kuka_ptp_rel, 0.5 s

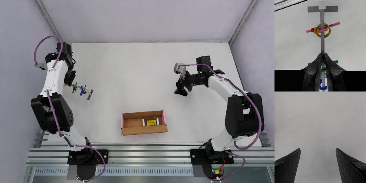R joints 7 93 61 -28 -45 -51, 344 -161 100, 26 74 -62, 94 -34 0, 65. L joints 9 98 89 -67 -28 -62, 339 415 158, 14 49 -86, 97 -26 0, 6. Camera -167 21 946, 50 4 -87, 0 -100 -4

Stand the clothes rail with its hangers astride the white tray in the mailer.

R: GRIP(65.7)
L: PTP_REL {A1 -4.35, A2 -3.44, A3 -0.26, A4 -0.17, A5 1.66, A6 7.54}
L: GRIP(0.0)
